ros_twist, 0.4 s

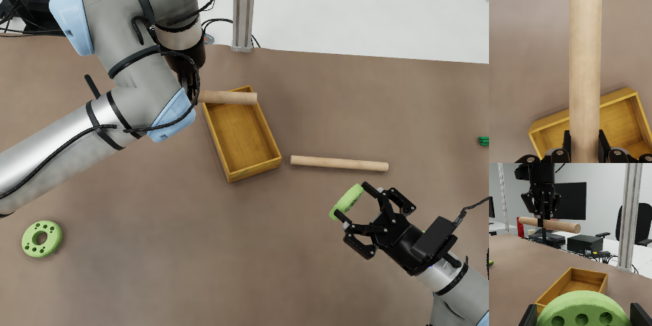R 422 -259 229, 70 69 -15, 70 -71 0, 84. L 628 78 256, -1 0 -100, 100 1 -1, 26. Camera 227 -29 834, 39 -2 -92, 4 -100 4

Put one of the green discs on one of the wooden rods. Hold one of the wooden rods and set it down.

right_twist: {linear: {x: -0.004, y: 0.008, z: 0.006}, angular: {x: 0.07, y: -0.05, z: 0.00}}
right_gripper: {position: 0.062}
left_twist: {linear: {x: -0.004, y: -0.010, z: 0.006}, angular: {x: 0.00, y: 0.00, z: 0.00}}
left_gripper: {position: 0.008}
